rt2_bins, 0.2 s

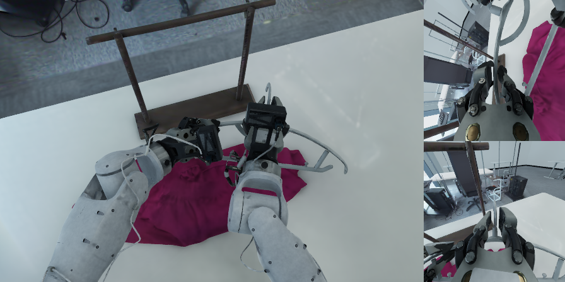R 555 -219 263, 90 -43 -1, -43 -90 -2, 16. L 568 -100 188, 38 -86 -32, -73 -7 -68, 9. Camera 237 5 918, 37 -12 -92, -30 -95 0

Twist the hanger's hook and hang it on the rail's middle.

0 127 128 130 137 147 130 219 128 128 128 128 128 128 255
